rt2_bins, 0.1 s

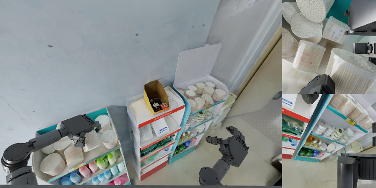R 422 -455 109, 72 16 -67, -17 98 5, 124, tips -60 -28 152, -103 -169 146, -78 -190 142, -6 -90 64. L 398 307 151, -25 17 -95, 95 -12 -27, 65, tips -57 78 132, -87 180 129, -40 157 128, -11 105 32. Base. Camera 55 0 778, 75 0 -66, 0 -100 0

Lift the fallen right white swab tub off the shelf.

0 128 128 128 128 128 128 0 128 128 128 128 128 128 128 128 128 128 128 128 127 125 135 137 117 130 132 128 128 128 128 128 128 128 128 128 128 128 128 128 128 128
